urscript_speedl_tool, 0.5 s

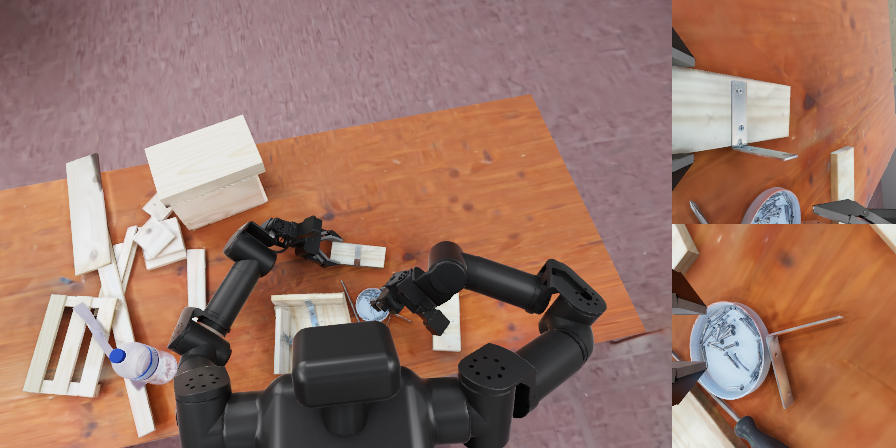R 93 1161 304, -33 93 18, -63 -7 -77, 37. L -22 1207 449, 82 57 -9, -12 1 -99, 64. Camera 1226, -2 91 41, 100 2 0

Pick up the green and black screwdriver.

speedl(in_tool([0.052, 0.109, -0.002, 0.21, 0.02, 0.41]), a=5) # right
rq_move(164) # right
speedl(in_tool([0.000, 0.000, 0.000, 0.00, 0.00, 0.00]), a=5) # left
rq_move(199) # left
